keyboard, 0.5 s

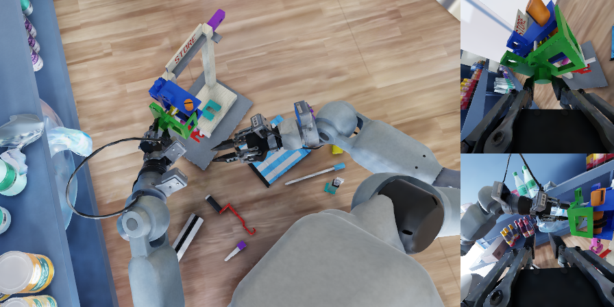R -34 1034 292, -96 17 -22, -16 33 93, 28. L -176 1071 380, -1 49 87, 58 71 -39, 32. Camera 1433, 0 96 27, 100 0 0

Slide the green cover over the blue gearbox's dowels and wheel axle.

L> d5 w7 x32
